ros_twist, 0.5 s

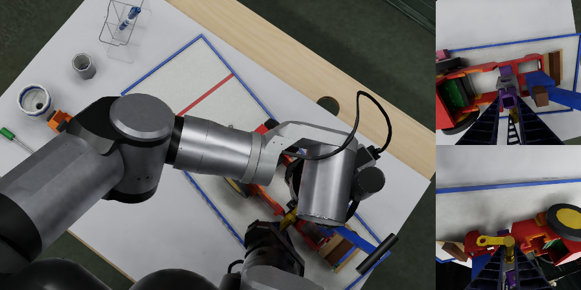R 311 -21 73, 45 14 -88, 18 95 25, 16. L 377 -32 107, 10 -4 -99, -36 -93 1, 27. Camera 146 -2 1197, 19 14 -97, 59 -81 0

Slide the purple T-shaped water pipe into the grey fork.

right_twist: {linear: {x: 0.025, y: -0.004, z: 0.000}, angular: {x: 0.00, y: 0.00, z: 0.00}}
right_gripper: {position: 0.000}
left_twist: {linear: {x: 0.000, y: 0.000, z: 0.000}, angular: {x: 0.00, y: 0.00, z: 0.00}}
left_gripper: {position: 0.000}
